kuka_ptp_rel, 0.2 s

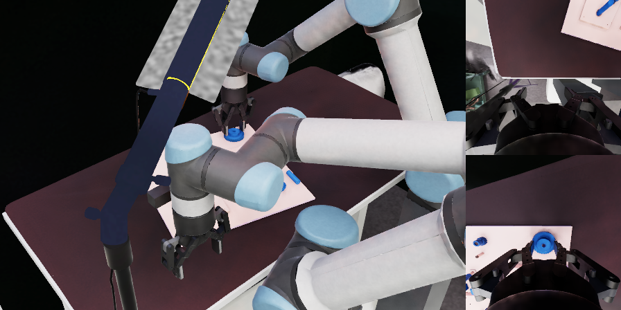R joints -170 -60 103 -133 -90 25, 567 -14 37, 0 0 -100, -26 -97 0, 45. L joints -161 -129 146 -106 -91 19, 149 442 151, -1 -1 -100, 0 -100 1, 85. Camera -401 825 925, 60 -52 -61, -66 -76 -1

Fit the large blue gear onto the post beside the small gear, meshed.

R: PTP_REL {A1 0.03, A2 0.00, A3 0.01, A4 -0.06, A5 -0.08, A6 -0.07}
R: GRIP(41.2)
